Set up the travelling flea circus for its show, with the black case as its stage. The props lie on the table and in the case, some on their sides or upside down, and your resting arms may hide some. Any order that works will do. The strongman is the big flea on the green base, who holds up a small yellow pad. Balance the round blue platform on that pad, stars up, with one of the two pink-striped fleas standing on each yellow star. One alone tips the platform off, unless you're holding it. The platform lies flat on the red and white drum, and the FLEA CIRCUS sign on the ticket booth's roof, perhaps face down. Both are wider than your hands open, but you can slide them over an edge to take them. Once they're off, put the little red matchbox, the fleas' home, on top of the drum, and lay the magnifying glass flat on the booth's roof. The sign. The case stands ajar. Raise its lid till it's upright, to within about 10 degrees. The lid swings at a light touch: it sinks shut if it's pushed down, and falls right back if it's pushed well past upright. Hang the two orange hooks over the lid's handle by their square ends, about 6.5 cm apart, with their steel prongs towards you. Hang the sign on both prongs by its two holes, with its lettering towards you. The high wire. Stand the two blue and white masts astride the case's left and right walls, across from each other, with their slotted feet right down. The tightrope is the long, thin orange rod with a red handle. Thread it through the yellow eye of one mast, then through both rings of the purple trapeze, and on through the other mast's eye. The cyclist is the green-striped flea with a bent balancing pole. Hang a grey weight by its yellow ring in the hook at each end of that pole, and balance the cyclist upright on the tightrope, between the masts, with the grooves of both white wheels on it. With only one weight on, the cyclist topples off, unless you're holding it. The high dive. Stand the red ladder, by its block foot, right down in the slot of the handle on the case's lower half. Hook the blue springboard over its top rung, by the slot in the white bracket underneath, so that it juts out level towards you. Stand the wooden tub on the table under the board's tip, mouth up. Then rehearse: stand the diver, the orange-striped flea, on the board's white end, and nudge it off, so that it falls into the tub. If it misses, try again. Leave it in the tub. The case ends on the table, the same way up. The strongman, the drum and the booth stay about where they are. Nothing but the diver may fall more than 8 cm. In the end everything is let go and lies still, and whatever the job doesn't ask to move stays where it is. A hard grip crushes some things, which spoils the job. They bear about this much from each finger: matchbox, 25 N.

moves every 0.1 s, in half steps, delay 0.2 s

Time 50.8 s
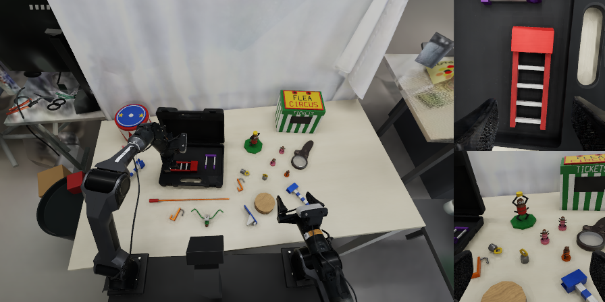C558 R556693327481527594598510517100 L447718376521597507504507400064

L512512507492508504500
L512512507494508504500
L512510507496508504500
L510508505498506502500
L508504502
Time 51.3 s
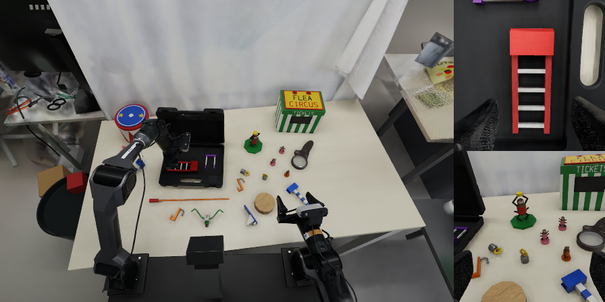C558 R556693327481527594598510517100 L449720377518598501499501400064

L508504502
L508504502
L508504502
L506504502
L504502502
hold
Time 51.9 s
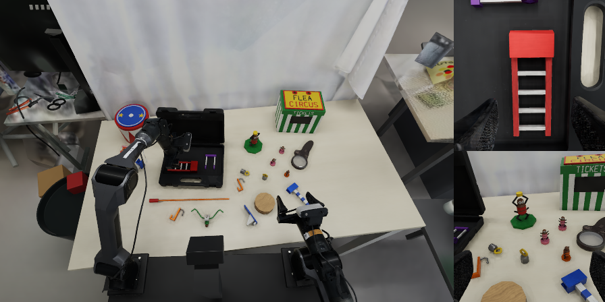C558 R556693327481527594598510517100 L449720377518598500498500400064

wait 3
L502508500
L502518500
L506536500
L506548500500500502500
L506544500
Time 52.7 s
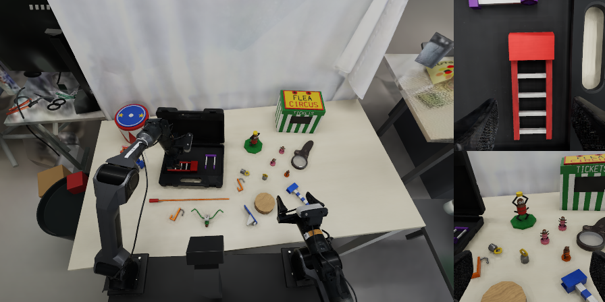C558 R556693327481527594598510517100 L450721377518598499497500400064

L504540500
L504536500
L502532500
L504530500
L504526500
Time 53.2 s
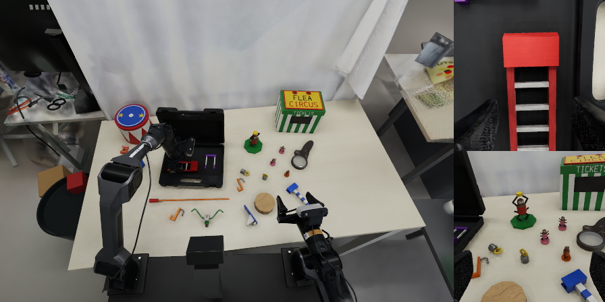C558 R556693327481527594598510517100 L451729377517599498496499400064

L504524500
L504522498
L504520498
L504520498
L502516498
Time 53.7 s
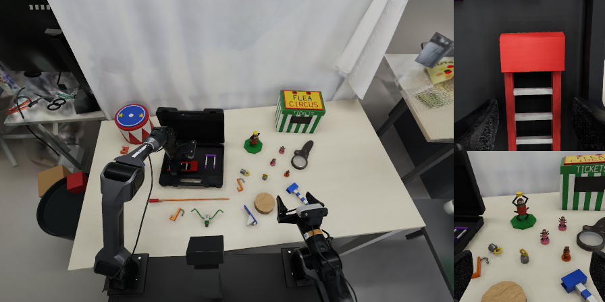C558 R556693327481527594598510517100 L451733377516599499496499400064

L502512498
L502508498
L502506498
L502506496500500498475
L502504498500500498475
